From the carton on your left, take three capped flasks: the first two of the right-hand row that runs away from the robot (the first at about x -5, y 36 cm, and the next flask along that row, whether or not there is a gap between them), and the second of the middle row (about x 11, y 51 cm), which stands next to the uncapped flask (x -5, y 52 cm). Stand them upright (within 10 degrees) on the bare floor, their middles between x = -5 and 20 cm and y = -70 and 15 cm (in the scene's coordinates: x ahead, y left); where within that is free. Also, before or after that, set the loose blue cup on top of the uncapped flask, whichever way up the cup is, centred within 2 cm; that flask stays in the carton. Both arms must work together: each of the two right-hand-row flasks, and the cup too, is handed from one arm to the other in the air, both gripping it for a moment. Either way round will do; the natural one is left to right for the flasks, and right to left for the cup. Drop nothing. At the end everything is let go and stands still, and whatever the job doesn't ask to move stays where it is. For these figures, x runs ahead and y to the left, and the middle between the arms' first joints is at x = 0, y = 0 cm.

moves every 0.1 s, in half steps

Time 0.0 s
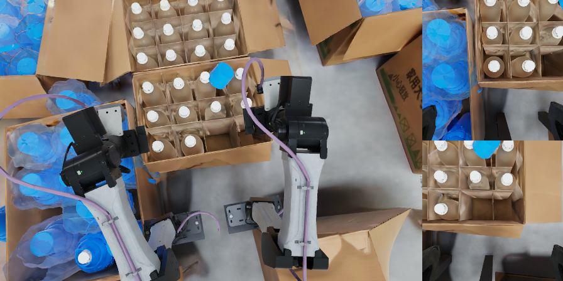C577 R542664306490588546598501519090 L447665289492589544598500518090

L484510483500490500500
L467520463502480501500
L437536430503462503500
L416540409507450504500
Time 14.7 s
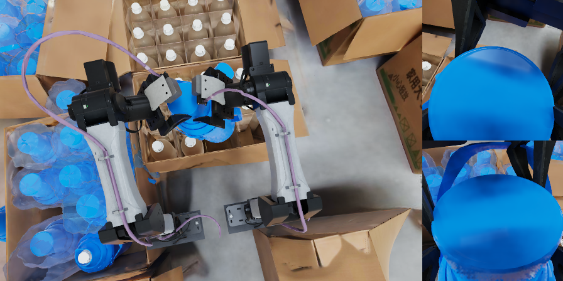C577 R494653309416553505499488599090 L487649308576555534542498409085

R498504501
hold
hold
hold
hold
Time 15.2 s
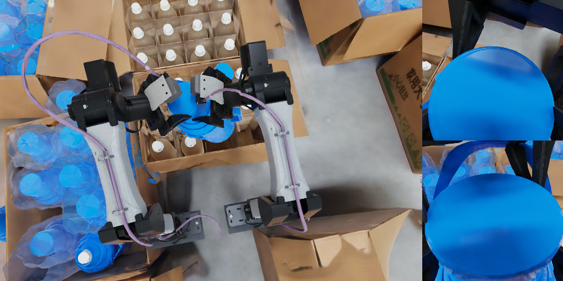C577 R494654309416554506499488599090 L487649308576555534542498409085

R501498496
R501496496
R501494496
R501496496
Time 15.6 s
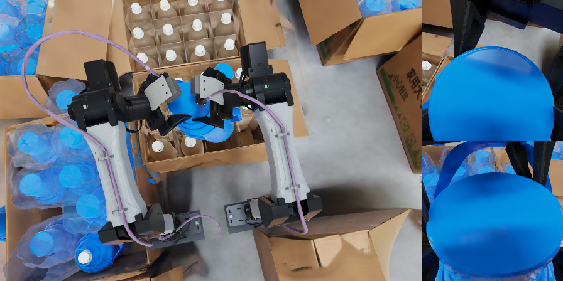C577 R494654309416554506500487599090 L487649308576555534542498409085

hold
hold
hold
hold
R500500500498500499460
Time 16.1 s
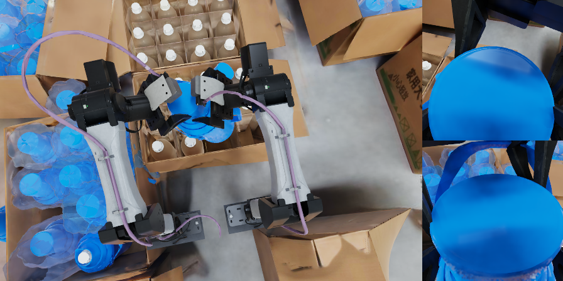C577 R494653309416554507500487599088 L487649308576555534542498409085

R500500500498500499460
R500500500498500501460
R500500500498500501460
R500500500499500502460
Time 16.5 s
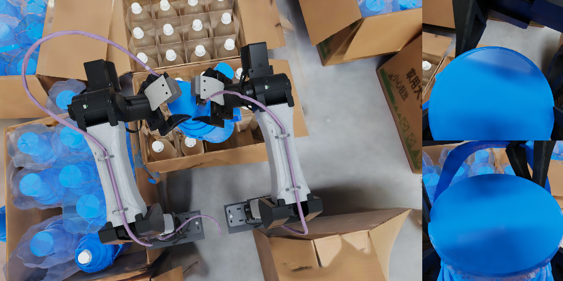C577 R494653309416554507500487599087 L487649308576555534542498409085

hold
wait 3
L500500500500500500514
L500500500500500500506
L500500500500500500505
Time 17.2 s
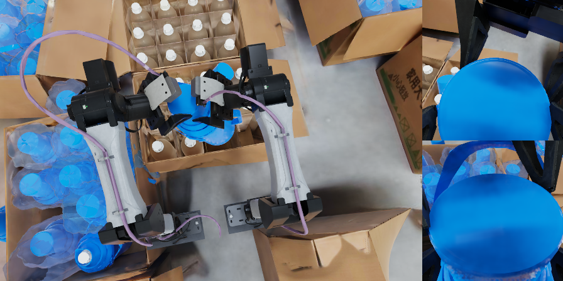C577 R494656308417555505500491600087 L488647309578552535541500409089

R498490501 L496512499495498503500
R494478507509496505490 L492524498490496505500
R493476509513496506490 L492526498490496505500
R493476509513496506490 L487518496491494504500
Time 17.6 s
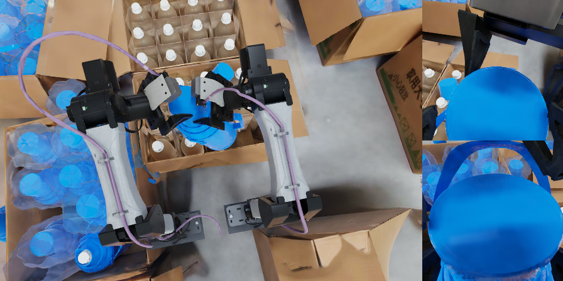C577 R495656308417556505501493600087 L488647309578552536541501409089

R494478507511496505490 L479510492494492500500
R495482505509496505490 L466490486500486494500
R495488503507498504490 L452478480502478486500
R512494503503504505490 L425504472497462489500
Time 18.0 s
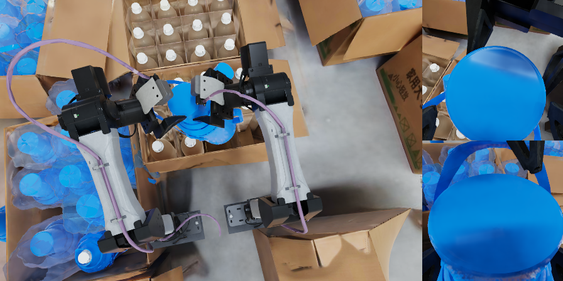C577 R494654309417555507500488599087 L484646307576551540546500411089

R530498504500510506490 L407534467489448495500
R557500506499520510490 L393572467480438503500
R583502509499530510490 L381594474476432512500
R610496509503540511490 L373610480470428518500
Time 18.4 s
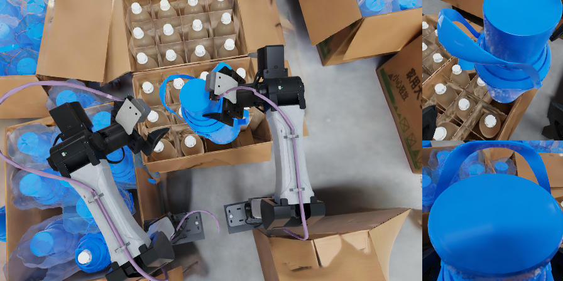C577 R504655313416552516513489599087 L468656299561554558572493431089

R624488510504546514490 L364616482467424522500
R632486511505548518490 L360618481466422524500
R632490513505548520490 L357618478466420524500
R630494510505548520490 L357618478469418522500
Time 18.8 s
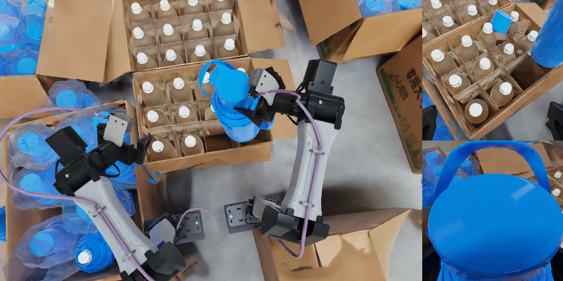C577 R525654316421547540539488591087 L452672294536567565591490459089

R626494509505546520490 L355616477469414520500
R627492501505548520490 L360614481472410517500
R626488496507550521490 L362608481475408516500
R624488488507552521490 L369604485478406512500
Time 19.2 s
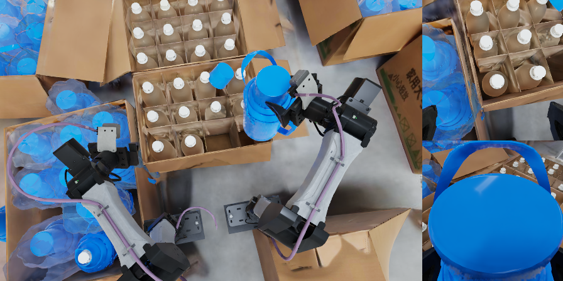C577 R553655319436541565568490573087 L434693289505580559600492502089

R626488482507554519490 L371598486480402511500
R626488476508556517490 L375604485483400508500
R627488470506556514490 L380610482484398506500
R625488463507558512490 L391622475488402507500
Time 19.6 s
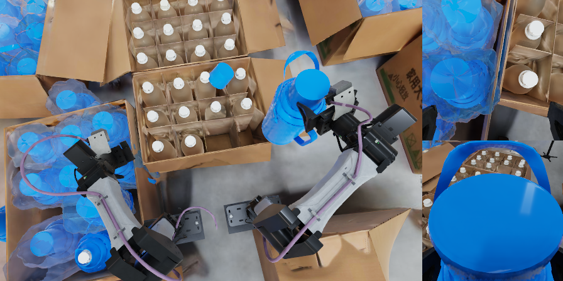C577 R576655315459537584588493546087 L421711287483587546589494544089

R626488459507558510490 L399630467489404509500
R624492450506560508490 L421622463495422511500
R628494445505562505490 L438606463501438513500
R631496442504564501490 L448574471504456516500
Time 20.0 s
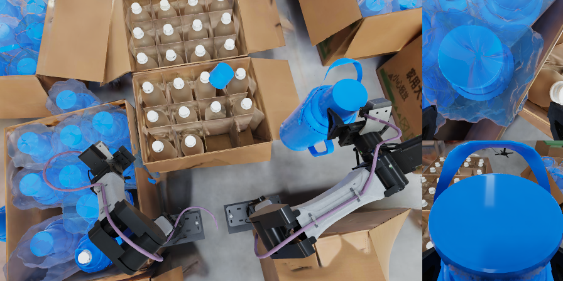C577 R597655307486533593599497516087 L416732280472590532571497571089

R636498439501566498490 L454554479506466516500
R640498438499568498490 L460528488506476516500
R643498437499570496490 L467512493502482513500
R648508434499572496490 L471502494501486511500
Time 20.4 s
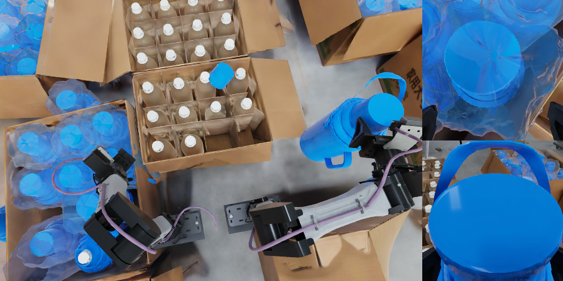C577 R617655297515534593599497485086 L413737280466588533565497576089

R654520434499574496490 L476504491500488508500
R654544434499574498490 L479506488496488507500
R652562435499572496490 L481508486496488505500
R634586440500566494490 L487508488495492503500
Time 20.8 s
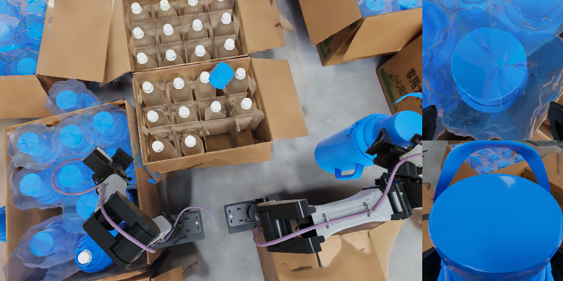C577 R635665288540537584590500457086 L411737279463587532563498578089

R620598445501560490490 L492506491497494503500
R594606456502550486490 L497502495
R577606464503542482490
R562602472502532478490
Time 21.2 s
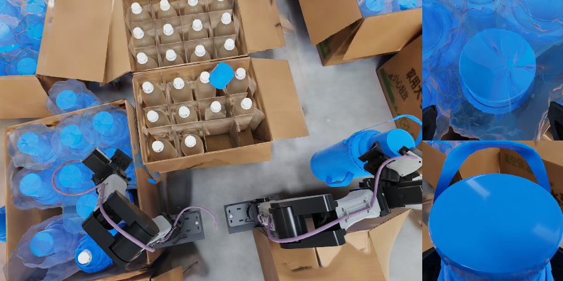C577 R643690284551542575582504443086 L410737278461587530561500579089

R555596476503528474490 L504502501
R550594479504526472490 L504502501
R547590480504524470490
R545590480504524470490
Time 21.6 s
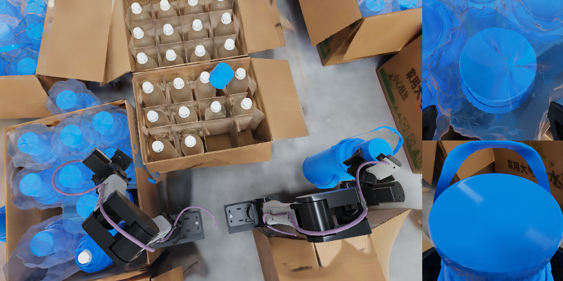C577 R645714283553543573579505439086 L410737278461587530561500579089

R545588482504522470490
R543586481502522470490
R543586481503522468490
R539570480502522470490
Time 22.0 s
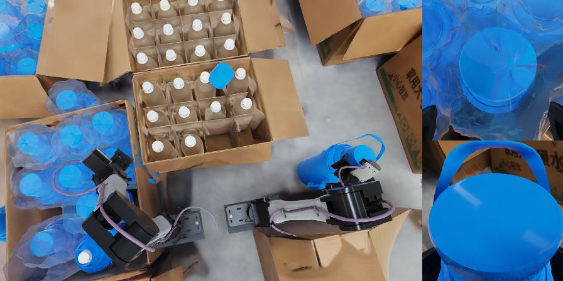C577 R646738282555544571578504437086 L410737278461587530561500579089

R538556482504522470490
R540524484504522470490
R546500486505520468490
R546470486505520468490
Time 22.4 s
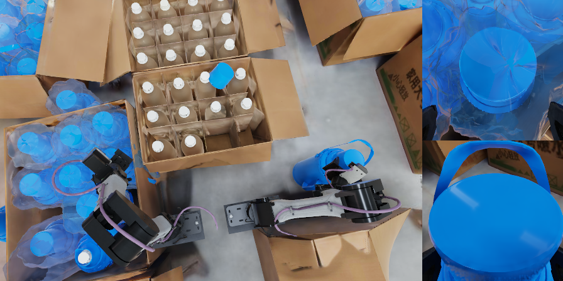C577 R645752281557544570576504436086 L410737278461587530561500579089

R544458485504518470490
R535456485503518476490
R530462484502516480490
R526470482502516484490
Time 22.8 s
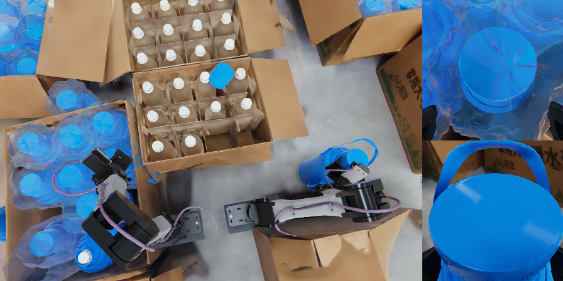C577 R648750281560539570576500435086 L410737278461587529561500579089

R524472482502516486490
R521472485502516486490
R518476488500512485490
R513480491499508487490
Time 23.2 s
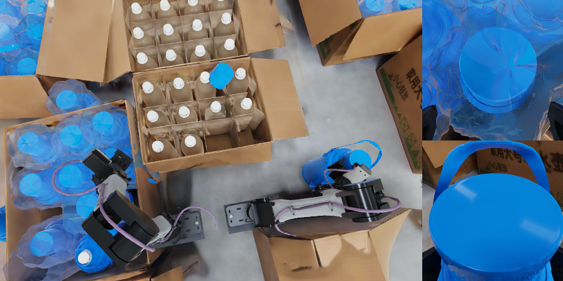C577 R650748280565537567572498431086 L410737278461587529561500579089

R508484494501506490490
R505488497500502494490
R500494500
hold
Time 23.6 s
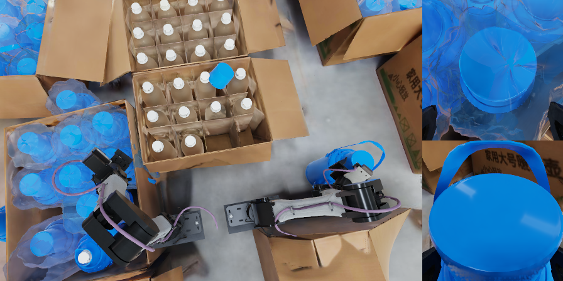C577 R651747279567535565571496430086 L410737278461587529561500579089

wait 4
R499508502 L496518505
R499518502 L492536512501502498500
R502528501 L491550518
R502536501 L485548525
